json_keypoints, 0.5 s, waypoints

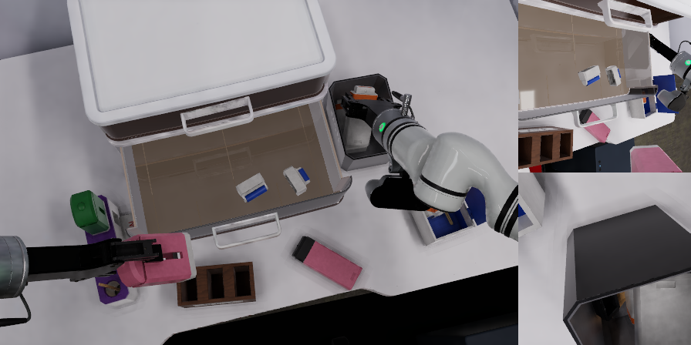R 490 -226 102, 64 0 -77, 21 96 17, 44. L 264 140 359, -1 -71 -70, -1 -70 71, 33. Camera 159 27 978, 27 -6 -96, -21 -98 0
{"right": {"points": [413.0, -225.4, 194.0, 483.6, -256.5, 96.7, 496.9, -195.0, 107.6]}, "left": {"points": [264.8, 225.3, 443.3, 263.7, 121.4, 377.7, 264.2, 158.7, 340.0]}}

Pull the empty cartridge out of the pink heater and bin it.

{"right": {"points": [411.9, -226.3, 190.4, 481.0, -262.8, 92.0, 496.7, -191.1, 104.7]}, "left": {"points": [264.7, 225.1, 443.1, 263.6, 132.8, 365.8, 263.8, 147.2, 351.2]}}
